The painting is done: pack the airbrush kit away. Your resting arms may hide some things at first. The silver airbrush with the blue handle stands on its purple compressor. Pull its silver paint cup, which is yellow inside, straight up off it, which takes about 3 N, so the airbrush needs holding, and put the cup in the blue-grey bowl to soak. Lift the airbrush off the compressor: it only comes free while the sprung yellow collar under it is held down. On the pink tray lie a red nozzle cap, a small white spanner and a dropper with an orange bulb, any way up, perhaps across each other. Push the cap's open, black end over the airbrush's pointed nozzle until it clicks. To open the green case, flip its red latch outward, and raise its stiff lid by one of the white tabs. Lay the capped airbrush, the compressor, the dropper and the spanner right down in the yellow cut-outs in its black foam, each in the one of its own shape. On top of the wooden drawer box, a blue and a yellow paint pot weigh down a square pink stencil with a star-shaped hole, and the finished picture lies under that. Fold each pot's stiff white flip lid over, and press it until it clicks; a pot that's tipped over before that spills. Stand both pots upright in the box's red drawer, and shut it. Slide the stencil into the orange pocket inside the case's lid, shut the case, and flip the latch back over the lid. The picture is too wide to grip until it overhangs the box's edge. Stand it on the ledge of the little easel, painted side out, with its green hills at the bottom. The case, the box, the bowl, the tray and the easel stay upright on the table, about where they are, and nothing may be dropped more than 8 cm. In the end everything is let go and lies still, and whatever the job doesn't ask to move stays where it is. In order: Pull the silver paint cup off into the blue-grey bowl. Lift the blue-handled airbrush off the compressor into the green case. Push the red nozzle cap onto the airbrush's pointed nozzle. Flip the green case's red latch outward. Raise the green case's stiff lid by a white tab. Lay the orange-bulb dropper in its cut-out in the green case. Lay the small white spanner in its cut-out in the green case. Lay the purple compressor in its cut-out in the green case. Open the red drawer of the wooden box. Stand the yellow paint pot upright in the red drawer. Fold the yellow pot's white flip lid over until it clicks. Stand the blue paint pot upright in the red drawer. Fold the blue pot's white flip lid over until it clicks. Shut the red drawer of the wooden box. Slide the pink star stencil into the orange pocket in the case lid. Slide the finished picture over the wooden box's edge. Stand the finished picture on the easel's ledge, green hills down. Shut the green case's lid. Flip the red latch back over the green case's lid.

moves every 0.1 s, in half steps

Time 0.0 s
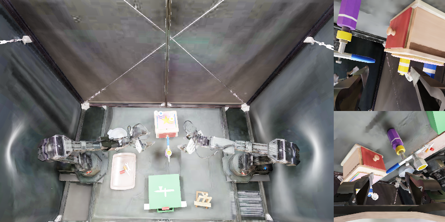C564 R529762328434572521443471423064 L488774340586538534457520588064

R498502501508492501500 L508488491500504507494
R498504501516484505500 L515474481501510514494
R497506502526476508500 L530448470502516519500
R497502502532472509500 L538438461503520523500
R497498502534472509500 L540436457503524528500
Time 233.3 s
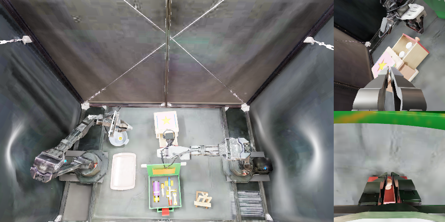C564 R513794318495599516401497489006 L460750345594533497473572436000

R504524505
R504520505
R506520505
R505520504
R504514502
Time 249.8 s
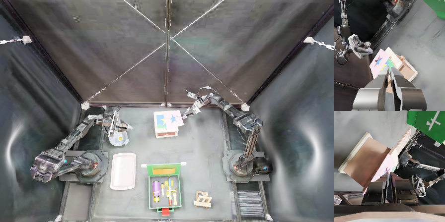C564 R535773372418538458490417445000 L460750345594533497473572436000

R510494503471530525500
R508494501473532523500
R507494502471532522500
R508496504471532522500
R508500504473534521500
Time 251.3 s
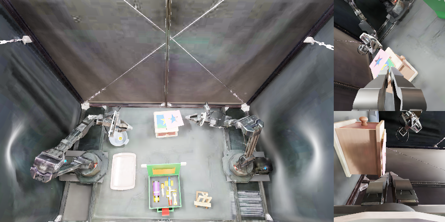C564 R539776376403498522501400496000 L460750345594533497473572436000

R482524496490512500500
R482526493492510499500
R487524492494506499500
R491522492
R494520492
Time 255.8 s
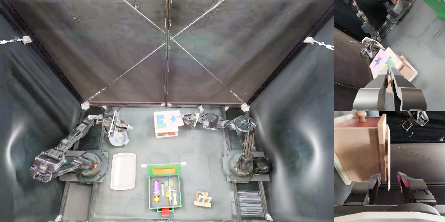C564 R529779377404499528501400500027 L460750345594533497473572436000

R501500502500500500467
R500500500500500500480
hold
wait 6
R511478502
R520458503
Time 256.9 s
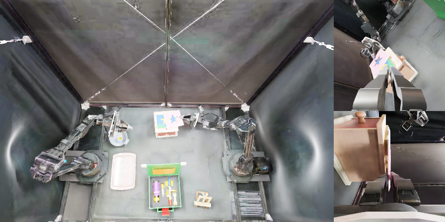C564 R529779377404499528501400501004 L460750345594533497473572436000

R530428493506490501497
R538414481507482500497
R525416463512472496497
R506422448518464494497
R491432442521460491497
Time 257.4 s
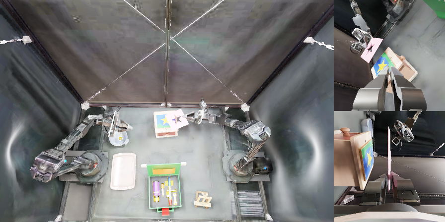C564 R533763371401499511500400496004 L460750345594533497473572436000

R485436441523460490497
R484442442525460486497
R481444439526462485498
R481448439528464484498
R480452437529464485498
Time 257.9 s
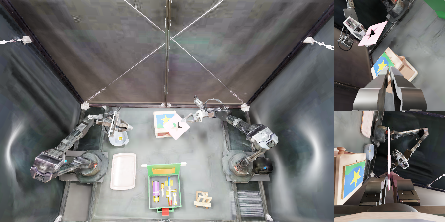C564 R529751356403512479493403478004 L460750345594533497473572436000

R481454442531466484498
R481454442531468484498
R481454442534470485498
R481456442535470483498
R482454443536472485498
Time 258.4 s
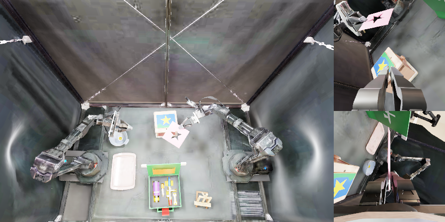C564 R525744343414532460488412455004 L460750345594533497473572436000

R480456445538474487498
R479454443539476488498
R478452441539476488497
R478450441540478490497
R478448441543480490498
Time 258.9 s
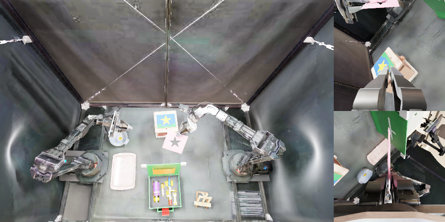C564 R521737329428554456490429430004 L460750345594533497473572436000

R476446438542480493498
R474446437544482495498
R474444437543486497498
R473442435543488500498
R479452456531492504498
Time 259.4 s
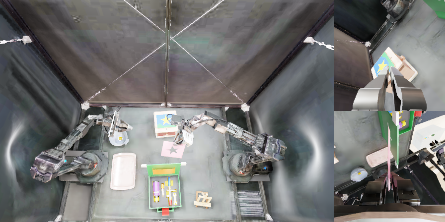C564 R516728314439571465497454411004 L460750345594533497473572436000

R478454454530492507498
R475452454533496507498
R475456451530496507498
R472462441529494508498
R468470441530496507498
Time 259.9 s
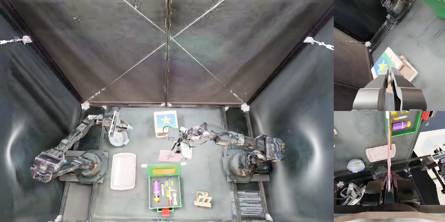C564 R513721303439576479503475403004 L460750345594533497473572436000

R469474446526498508498
R473500451522498506498
R476518465516500505498
R478530474514500505498
R481534479511500502498
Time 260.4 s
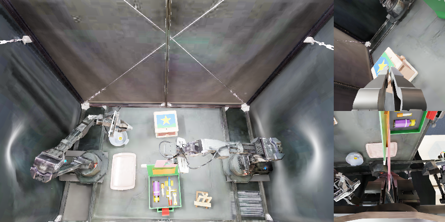C564 R509723293438577488506490401004 L460750345594533497473572436000

R487534490506502501498
R490534497
R492528503
R495522504
R495518504
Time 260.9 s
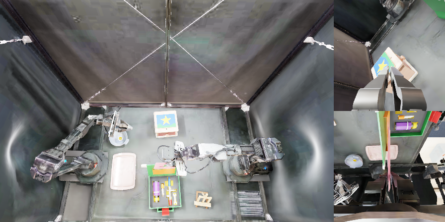C564 R507729292438578490506492401004 L460750345594533497473572436000

R495516504
R496514505
R498508504
R498502504
R499496506
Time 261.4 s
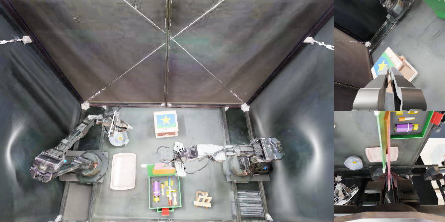C564 R507733292439578490506492401004 L460750345594533497473572436000

R499494506
R499494506
R498494504
R500496503
hold
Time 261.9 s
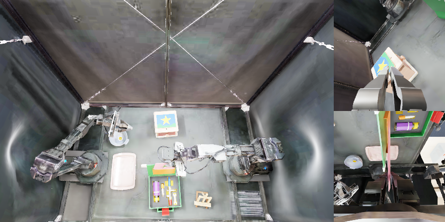C564 R507732292437577490506492401004 L460750345594533497473572436000

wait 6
R497508510
R495518519501500502498
R495522524
R496522521
R499522508
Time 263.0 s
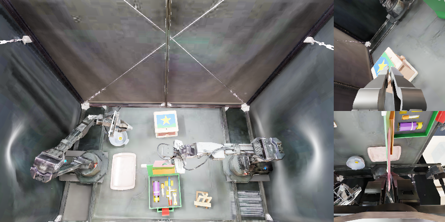C564 R506735295437577490505491401004 L460750345594533497473572436000

R501526502
R503528500
R504526499
R506526498
R506530498
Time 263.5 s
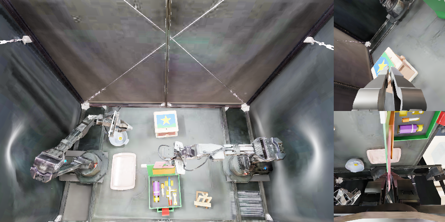C564 R507741295437577490505490401004 L460750345594533497473572436000

R499528496504498495498
R495530496503498490498
R488534494501496484498
R484534495499496483498
R484526495499496486498
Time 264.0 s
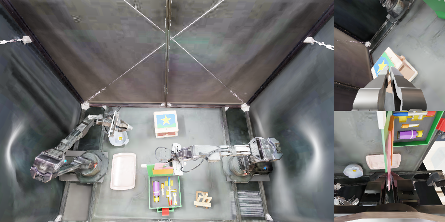C564 R506746294442581489505490401004 L460750345594533497473572436000

R485520496499498488498
R488520494497498490498
R488518494497498490498
R488518494497496492498
R488516494497496492498
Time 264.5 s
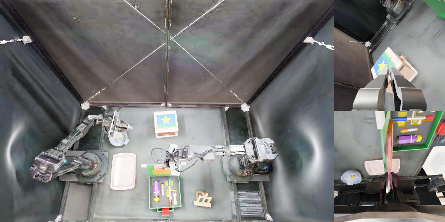C564 R505750293448585487505488401004 L460750345594533497473572436000

R490510497498498494498
R493504498
R493500498
R493500498
R493500498
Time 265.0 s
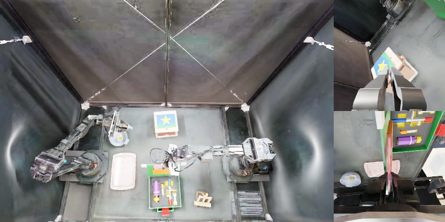C564 R504751293450586487505487401004 L460750345594533497473572436000

R494498495
R493500498
R496500498
hold
hold
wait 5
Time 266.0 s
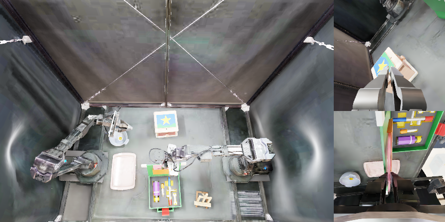C564 R504751293450586486505487401003 L460750345594533497473572436000

R502500499500500500514 L508506504506510505540
R502500499500500500514 L510510507513518510540
R501502502500500500510 L518512511522526513530
R500502507 L523512510528532517510
R515480514 L526514511529534515500
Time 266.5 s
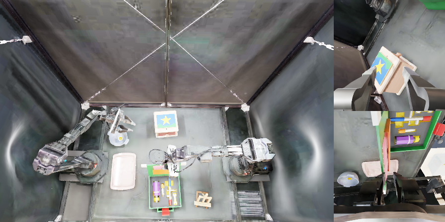C564 R504751292450585485506486401015 L462753347591541489460575447039

R530458520 L526514511529536515500
R541464544492506493500 L523514510528534514500
R542478561485512486500 L523512510530534513500
R530488553484512489500 L518506507522526509500
R527500552482512489500 L516504505520524507500
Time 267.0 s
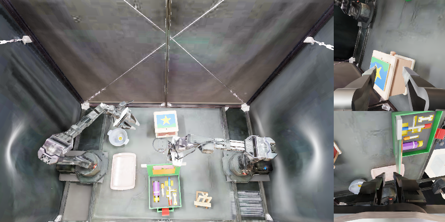C564 R511749303457588483498480402015 L466757350581554477442577474039

R529508551478510487500 L518504507523524507500
R527516552479510486500 L518504507523524507500
R528524559476514485500 L518506507523526507500
R529530558472514483500 L519506508523528507500
R527530549474512485500 L516504508522526506500
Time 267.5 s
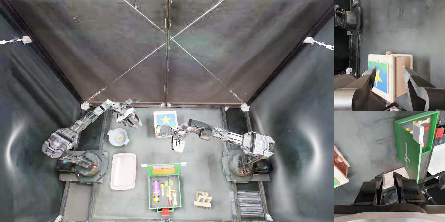C564 R516752317462588472486465407015 L469760352573563472434575496039

R528534554472512486500 L518504507523526507500
R530534553468512487500 L519506508526528508500
R527532545470510487500 L518504507522524506500
R526528548468512491500 L519504508522526506500
R526530551465512494500 L520504510525528506500
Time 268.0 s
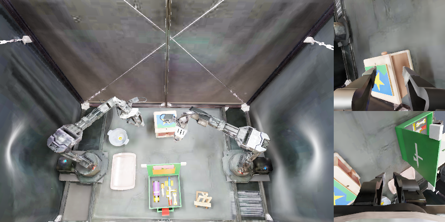C564 R521758330465584458474449418015 L472763354563571469431570518039

R523526540471510495500 L518502507522526506500
R525526546469512496500 L518502507524526505500
R526526548465512497500 L518504511525530506500
R522522536469510499500 L519502508521524504500
R524520545468512501500 L519502508524526505500
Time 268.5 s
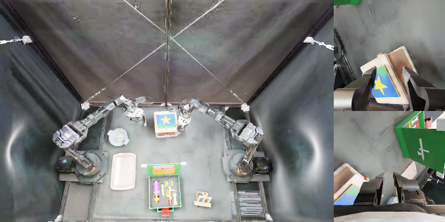C564 R526763343462575445465434434015 L475766356554579469432562540039

R522520549464512505500 L521502511526530505500
R517516535471508505500 L517500509521524504500
R519514545470512507500 L519500508522526506500
R517514549467512513500 L521502511525530506500
R513510538474508512500 L519498508521524504500
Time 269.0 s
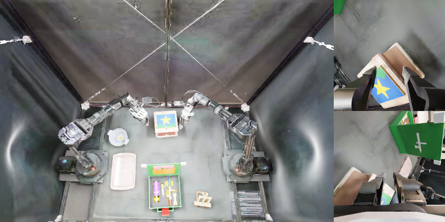C564 R531769353454559434462420454015 L478769359543586471439551560039

R516508551474510515500 L520498510522526503500
R516508554469510519500 L521500514526528505500
R513506540474508515500 L518500511521524504500
R517506549476512518500 L522498509522526506500
R516508554474512522500 L522500513525530506500
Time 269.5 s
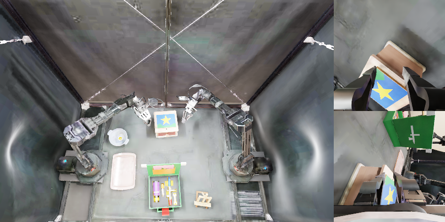C564 R534774365443541429467409474015 L480772361533591476448538577039

R511506542479508519500 L520496510521524504500
R517506549480510523500 L522496509521524504500
R520506555479512529500 L522500513523528507500
R515504544481510525500 L521496511519524505500
R519504548484510525500 L522496509519524505500
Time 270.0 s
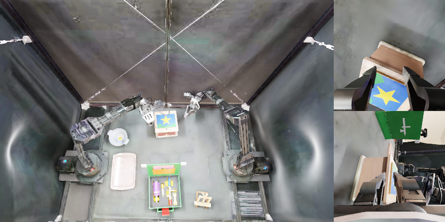C564 R539778377432522430478403491015 L483775364523596482461525589039

R515502546488508527500 L520494513521524504500
R513502543488508527500 L520494510521524504500
R510496533491506522500 L518490507515518504500
R508492527495504519500 L518490507514516502500
R507492522499504518500 L517490509514516502500
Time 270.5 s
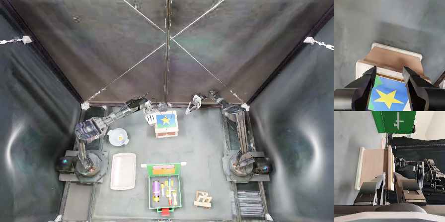C564 R541782385426507433491400499015 L485777366515598489473515595039

R507490520499504518500 L517488509516518501500
R508490517499504516500 L516488508514516502500
R506488515498502514500 L516486505513514500500
R504488512498502511500 L515486504510510500500
R502486506500500510500 L516486505513512500500
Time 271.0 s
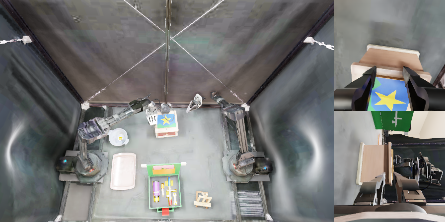C564 R543783389424501435497400501015 L487779367511599493481509598039

R501484502500500507500 L518488507515516504500
R500484500502498506500 L520488507515518504500
R500482500502498506500 L515484504512512499500
R499482498502498506500 L512480503508506497500
R500486497 L510478503506504495500
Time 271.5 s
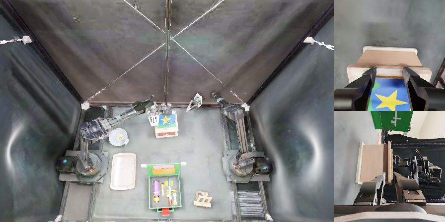C564 R543783389424500435498400501015 L488780368507600497488504599039

R499488496 L508480501505502496500
R499488498 L508478501506502495500
R499490498 L508480501506502495500
R499492498 L508480501504502495500
R499494498 L507480500
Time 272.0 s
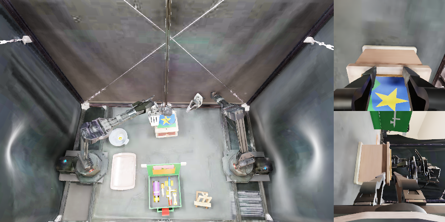C564 R543782389424499435500400501015 L489779368507600498489503599039

R499494498 L504484499
R499494498 L502490499
R500496500 L502494499
hold
hold
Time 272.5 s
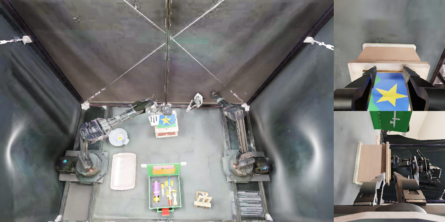C564 R543781389424499435500400501015 L489778368509600499489502599039

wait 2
L500508500
L500514500
L502520499
L499522498
L496528495
L494532495
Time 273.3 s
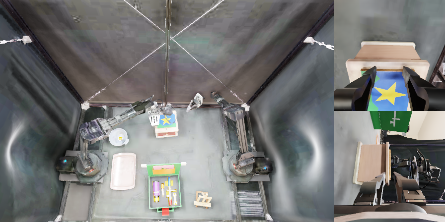C564 R543781389424499435500400501015 L490778369511599500489501599039

L494532495
L494528495
L494524495
L494522495
L492524493
L495522494
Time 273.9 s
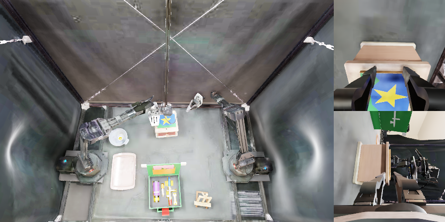C564 R543781389424499435500400501015 L490780369511599500489501599039

L494522495
L495520496
L498514497
L499508498
hold
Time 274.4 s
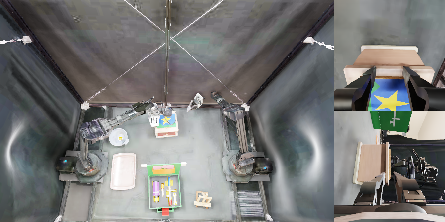C564 R543781389424499435500400501015 L490782368509600499489502599039

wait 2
L513500500
L526498501
L535498503
L540498503
L528498501
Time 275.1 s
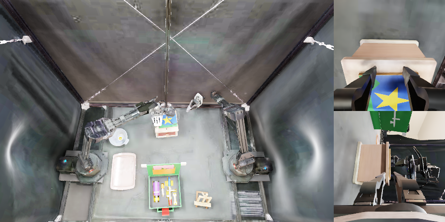C564 R543781389424499435500400501015 L494782369509600499490502599039

L526498501
L527496502
L527498502
L520498500
L520498500
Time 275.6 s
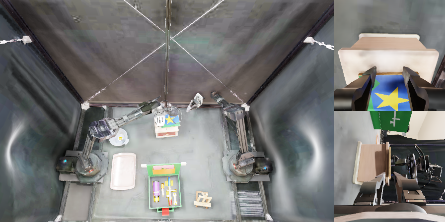C564 R543781389424499435500400501015 L498782369508600499490502599039

L522498499
L523498500
L522498499
L516498498
L512498499
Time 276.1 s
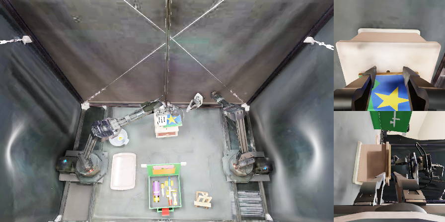C564 R543781389424499435500400501015 L501782370508600499490502599039

L509498498
L506498498
L506500498
L506498498
L506498498
L506498498
R482500489500498500515 L500478497
R463500481500496500515 L495458496
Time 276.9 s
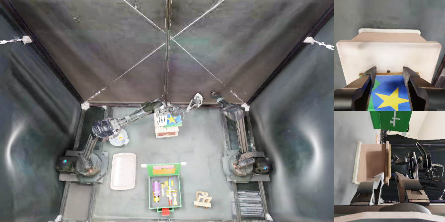C564 R542781389424499435500400501025 L500782369507600498490503599039

R453500471499494498508 L499452468502500496500
R450500467500494500500 L503448445506498491500
R465500477 L506452445507500490500
R482500489 L506454438506500488500
R493500498 L500458434506498488500
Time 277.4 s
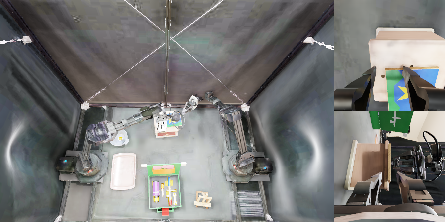C564 R535781384426499433501400500029 L501777358511599499490502600039

L501454429505498486500
L502462446504500489500
L502464446503500488500
L500466440505500486500
L501460429505500484500
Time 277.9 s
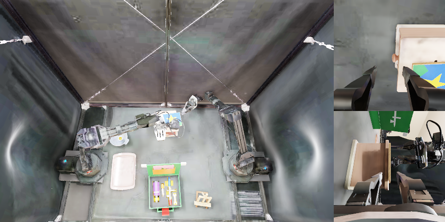C564 R534781384426499433501400500029 L501772344518598501491500600039

L504466442505502486500
L503466445503502488500
L500468440502500486500
L501464432502500483500
L503468445502502486500
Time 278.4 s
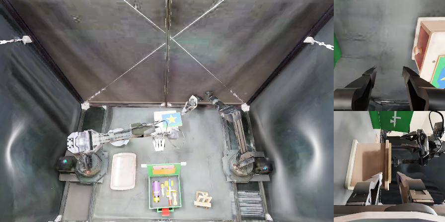C564 R534781384426499433500400500029 L502767328526596501494500600039

L502470446501502484500
L500470444501502484500
L502470446499500483500
L503472448501502484500
L501478469502500489500
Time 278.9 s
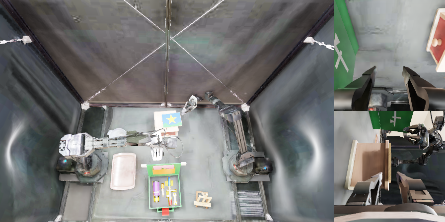C564 R534781384426499433500400501029 L503763316535594500497501600039

L500480477501500492500
L501482482500500493500
L500484480500500493500
L499484483500498493500
L501484484500498493500
